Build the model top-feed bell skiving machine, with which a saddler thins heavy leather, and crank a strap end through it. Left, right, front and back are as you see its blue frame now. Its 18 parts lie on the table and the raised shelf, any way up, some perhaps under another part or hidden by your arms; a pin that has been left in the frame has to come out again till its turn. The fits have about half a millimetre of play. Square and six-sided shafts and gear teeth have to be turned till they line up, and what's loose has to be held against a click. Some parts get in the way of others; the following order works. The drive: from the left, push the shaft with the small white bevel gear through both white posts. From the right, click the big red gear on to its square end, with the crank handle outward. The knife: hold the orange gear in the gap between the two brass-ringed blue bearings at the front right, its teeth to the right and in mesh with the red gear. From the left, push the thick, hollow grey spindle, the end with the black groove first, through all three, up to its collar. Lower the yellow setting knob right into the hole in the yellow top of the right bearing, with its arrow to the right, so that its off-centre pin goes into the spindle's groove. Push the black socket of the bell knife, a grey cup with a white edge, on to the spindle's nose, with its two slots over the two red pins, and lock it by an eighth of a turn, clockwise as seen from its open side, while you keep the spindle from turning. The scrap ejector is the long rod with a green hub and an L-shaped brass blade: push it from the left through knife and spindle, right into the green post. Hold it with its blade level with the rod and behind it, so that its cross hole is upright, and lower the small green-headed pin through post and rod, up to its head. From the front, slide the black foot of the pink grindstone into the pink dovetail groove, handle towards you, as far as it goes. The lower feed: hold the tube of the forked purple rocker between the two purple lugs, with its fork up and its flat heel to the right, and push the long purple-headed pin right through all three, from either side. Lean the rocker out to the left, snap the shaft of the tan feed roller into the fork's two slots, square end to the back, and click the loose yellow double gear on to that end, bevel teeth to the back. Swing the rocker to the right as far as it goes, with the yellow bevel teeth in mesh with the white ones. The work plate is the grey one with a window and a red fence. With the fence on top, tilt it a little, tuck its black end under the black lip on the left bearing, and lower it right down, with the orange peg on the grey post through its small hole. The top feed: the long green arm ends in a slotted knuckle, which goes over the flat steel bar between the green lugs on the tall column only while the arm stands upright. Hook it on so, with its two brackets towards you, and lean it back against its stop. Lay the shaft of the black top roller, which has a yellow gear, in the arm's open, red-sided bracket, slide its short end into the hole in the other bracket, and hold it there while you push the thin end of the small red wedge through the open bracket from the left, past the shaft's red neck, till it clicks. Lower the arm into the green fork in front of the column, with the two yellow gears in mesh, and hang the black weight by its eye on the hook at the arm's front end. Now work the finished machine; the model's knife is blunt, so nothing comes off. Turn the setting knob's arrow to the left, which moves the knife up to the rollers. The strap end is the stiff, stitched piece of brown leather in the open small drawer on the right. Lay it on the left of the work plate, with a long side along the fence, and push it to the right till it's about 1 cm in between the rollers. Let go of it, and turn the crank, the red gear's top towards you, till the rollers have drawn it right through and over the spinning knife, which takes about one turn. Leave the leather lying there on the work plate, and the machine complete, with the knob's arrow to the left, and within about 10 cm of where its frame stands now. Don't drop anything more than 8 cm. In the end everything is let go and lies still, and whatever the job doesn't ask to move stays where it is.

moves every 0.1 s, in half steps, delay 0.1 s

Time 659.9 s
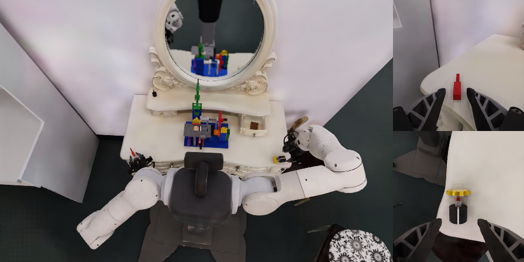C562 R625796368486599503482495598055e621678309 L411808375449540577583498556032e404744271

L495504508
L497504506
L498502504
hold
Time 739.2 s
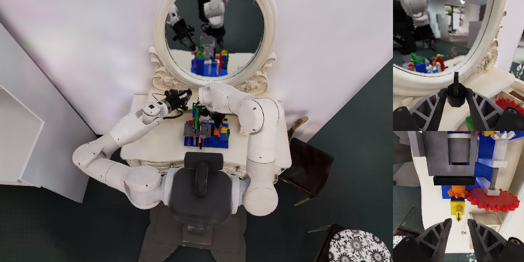C562 R536764400526597499506500600026e552656348 L494743432571529564567501425026e393720334

L521530436502542504490e489464491
L506532431500542506490e489466489
L496532426500540506490e491468485
L486534425500538506490e491472483
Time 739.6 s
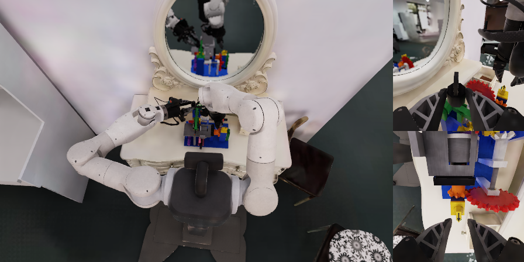C562 R536764400526597499506500600026e552656348 L497750416587531539540503408026e391714332

L479534421499538506490e491476483
L472532424496534504490e493480483
L466530427496532504490e492484481
L464530431496530504490e493486483
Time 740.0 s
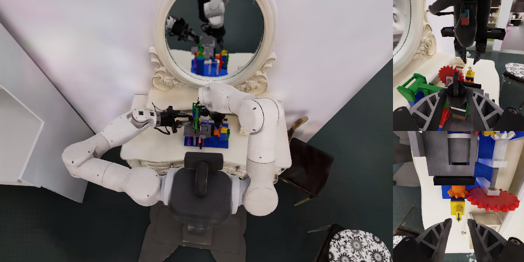C562 R536764400526597499506500600026e552656348 L492757399593535514514501401026e389709328

L467524439498524504490e495488484
L469522446498520504490e495492484
L474516456498518502490e497494488
L481510469498512502490e498496494
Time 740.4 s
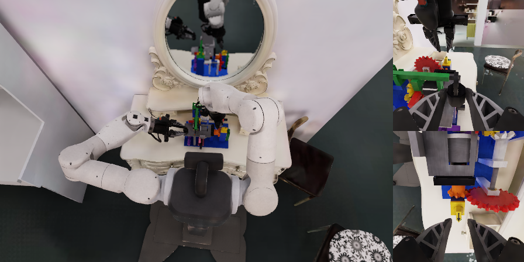C562 R536764400526597499506500600026e552656348 L486762387593537498498499400026e388707325

L487506485498506502490e498498494
L493502493e500500498
L498500498
hold
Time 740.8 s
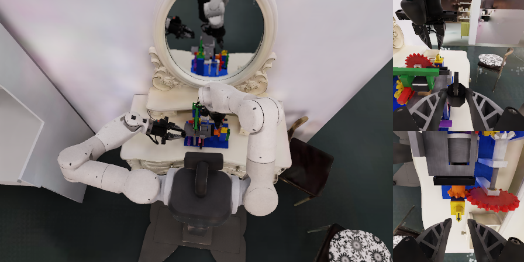C562 R536764400526597499506500600026e552656348 L485763385592538495495498400026e388707324

hold
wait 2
L524512500
L546520498
L551522492
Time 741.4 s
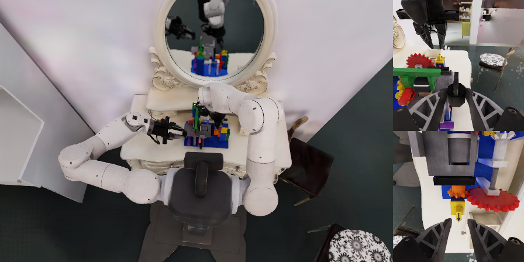C562 R536764400526597499506500600026e552656348 L488764385592538496496499400026e388707326

L528512494
L522510496
L524512498
L526512496
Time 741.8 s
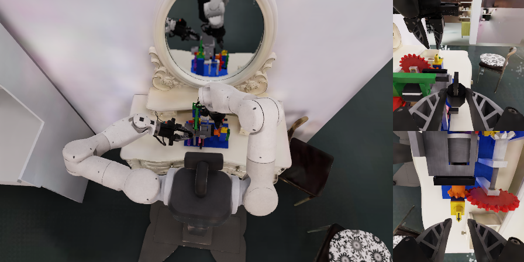C562 R536764400526597499506500600026e552656348 L495767385592538495495499400026e390707331

L522508496
L518506497
L514506497
L512506497
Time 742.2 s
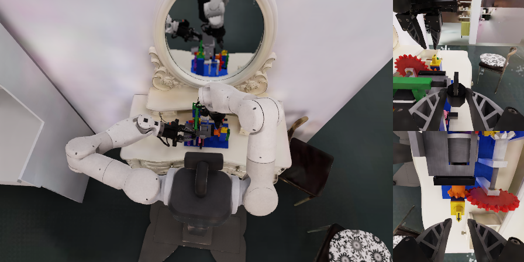C562 R536764400526597499506500600026e552656348 L498768384592538495495499400026e391707334

L512504497
L510504497
L510504499
L508504499
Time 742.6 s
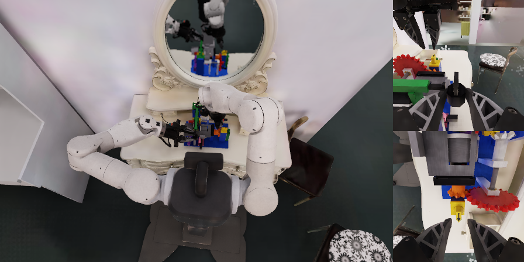C562 R536764400526597499506500600026e552656348 L500769384592538495495499400026e392707335

L506502500
hold
hold
hold
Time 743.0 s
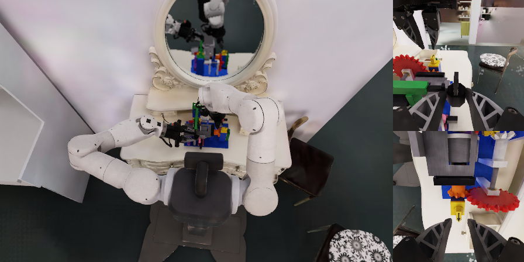C562 R536764400526597499506500600026e552656348 L501769384592538495495499400026e392707336

L500504502
L499506506500496498490
L497506510
L497504506
L497504508498498500490
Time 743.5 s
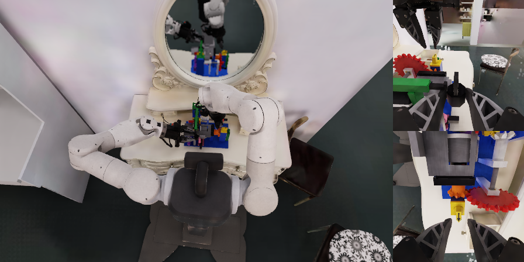C562 R536764400526597499506500600026e552656348 L501770385593537497497499400026e393707336

L499502510
L499502510
L499502510
L499500510
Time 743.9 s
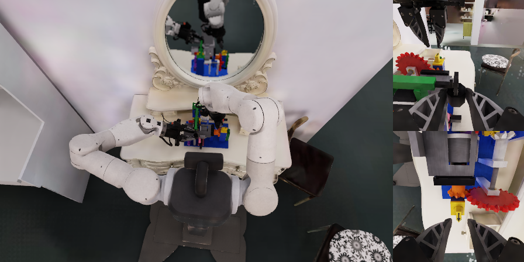C562 R536764400526597499506500600026e552656348 L500770387593537497497498400026e393707337

L499500510
L499500514
L501500514
L501498512
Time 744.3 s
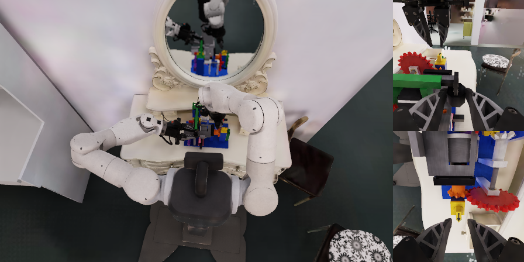C562 R536764400526597499506500600026e552656348 L501770389593537497497498400026e394707339

L499500510
L499504510
L500502506
L500504504
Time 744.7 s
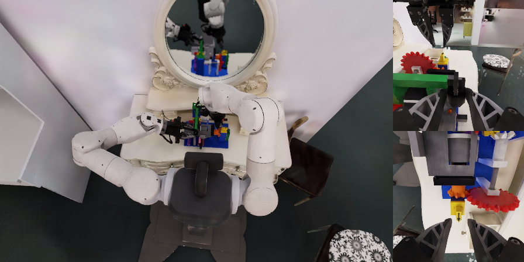C562 R536764400526597499506500600026e552656348 L501771390593537497497498400026e395708340

L500506502
L500508502
L500508502
L500500500
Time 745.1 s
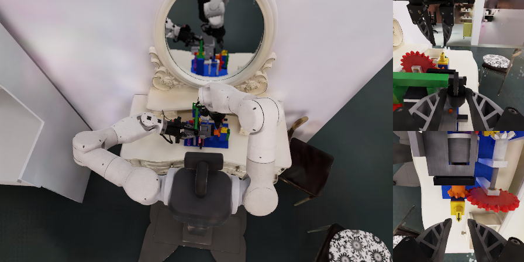C562 R536764400526597499506500600026e552656348 L501771391593537497497498400026e395708340

hold
L498500500
hold
hold
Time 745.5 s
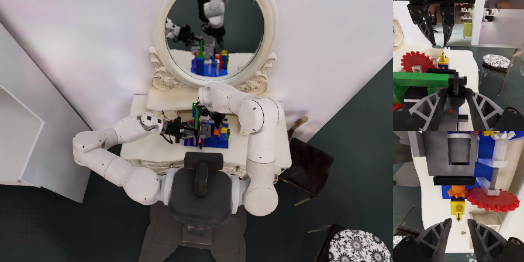C562 R536764400526597499506500600026e552656348 L501771391593537497497498400026e395708340

L498500500500500500514
L498500500500500500512
L500500500500500500510
hold
hold
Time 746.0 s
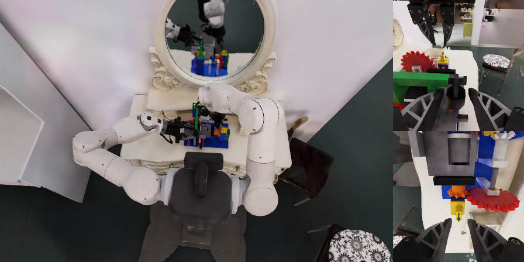C562 R536764400526597499506500600026e552656348 L501771391593537497497498400037e395708340

hold
L482494499
L468488501
L476490504
L478494504
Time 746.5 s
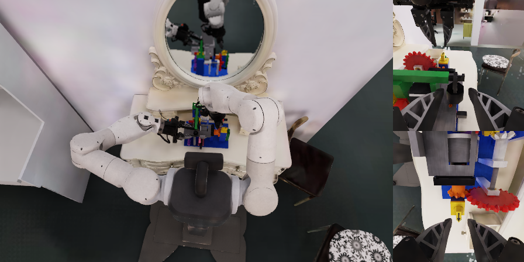C562 R536764400526597499506500600026e552656348 L497770391593537497497498400037e393707338

L476492502
L474492504
L480494502
L482496501
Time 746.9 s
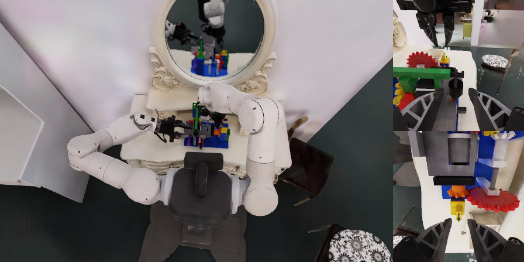C562 R536764400526597499506500600026e552656348 L493768391593537496497498400037e392707335

L486498503
L488498503
L488498501
L488498501
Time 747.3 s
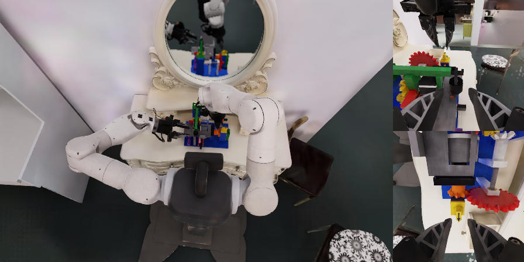C562 R536764400526597499506500600026e552656348 L491767391593537497497498400037e391707333

L488498503
L492500503
L494500502
hold
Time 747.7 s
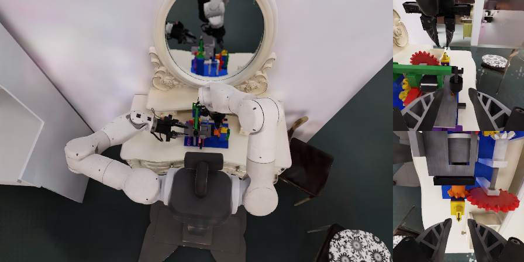C562 R536764400526597499506500600026e552656348 L489767391593537497497498400037e391707333

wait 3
R504510500
R506520500
R508524499
R508522499498498502500
